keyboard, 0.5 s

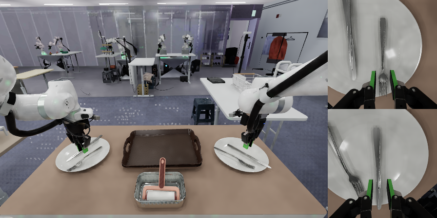R 419 499 609, -3 100 -1, 85 3 52, 30. L -402 499 584, 3 100 0, 91 -3 -41, 30. Camera 573, 0 44 90, 100 1 0

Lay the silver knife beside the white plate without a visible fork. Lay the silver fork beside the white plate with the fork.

R> a3 w2 q1 l1 L> d4 f1 w1 e1 j2 x1
